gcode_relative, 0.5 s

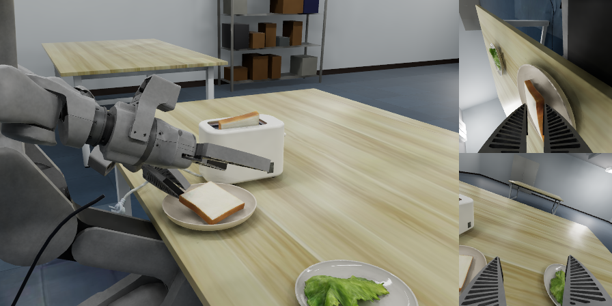R 356 -261 207, 92 0 -40, 14 -94 31, 119. L 331 -6 61, 58 -64 -51, -11 55 -82, 29. Camera 37 -877 483, 41 85 -34, 90 -43 0

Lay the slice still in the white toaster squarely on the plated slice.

T1 G91 G1 X0.0 Y0.0 Z0.0 A0.0 B0.0 C0.0 S118.6
T2 G91 G1 X19.1 Y29.8 Z58.3 A-14.5 B5.4 C10.1 S31.1
